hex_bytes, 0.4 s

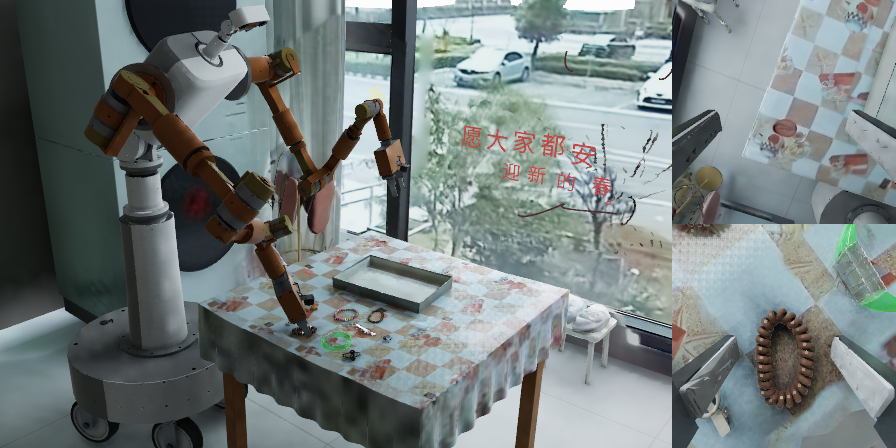R -79 866 1597, 40 91 8, 20 0 -98, 60. L 206 677 2194, 27 96 -11, -36 -1 -93, 84. Camera 881, 0 34 94, 100 0 0

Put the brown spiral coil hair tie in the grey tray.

8077FB81B8098077F75D080080080080080080000B
